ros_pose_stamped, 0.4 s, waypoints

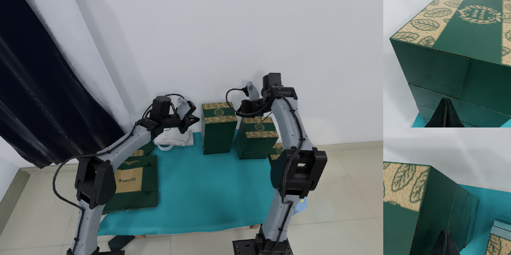R 486 -291 238, 47 47 -75, 24 -89 -40, 0. L 487 -107 212, 31 -87 -37, -94 -34 3, 0. Camera -46 -63 833, 62 -2 -78, -7 -100 -3
right_pose: {position: {x: 0.4863, y: -0.2905, z: 0.2376}, orientation: {x: -0.934, y: -0.064, z: -0.265, w: 0.231}}
right_gripper: {position: 0.0000}
left_pose: {position: {x: 0.4868, y: -0.1072, z: 0.2124}, orientation: {x: 0.684, y: -0.468, z: 0.452, w: 0.330}}
left_gripper: {position: 0.0000}

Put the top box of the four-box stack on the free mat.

right_pose: {position: {x: 0.4786, y: -0.2796, z: 0.2279}, orientation: {x: -0.939, y: -0.060, z: -0.257, w: 0.221}}
left_pose: {position: {x: 0.4839, y: -0.1164, z: 0.2170}, orientation: {x: 0.684, y: -0.462, z: 0.462, w: 0.324}}
